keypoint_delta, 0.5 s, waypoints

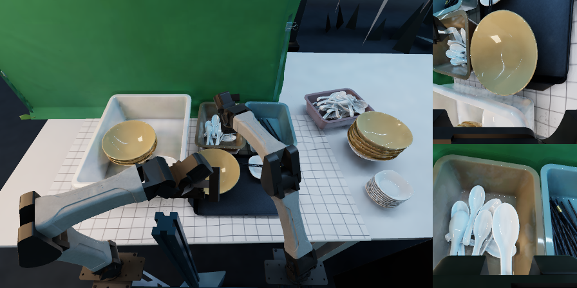R 70 708 643, 8 76 65, 99 -12 2, 12. L -110 618 359, 16 81 57, -3 58 -81, 49. Camera 832, 1 78 63, 100 -1 0

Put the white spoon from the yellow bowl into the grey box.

R499495510503491509480494510 L534544496483505493517502496
